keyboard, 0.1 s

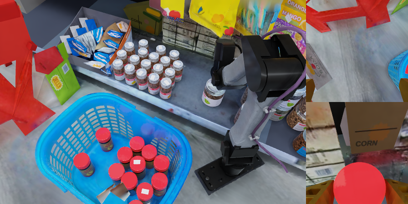R 315 634 651, 55 35 76, 81 0 -59, 50. L -472 412 209, -21 87 45, 91 1 42, 93. Camera 735, 0 82 57, 100 0 0

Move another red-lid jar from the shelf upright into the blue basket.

R> a10 s9 x30
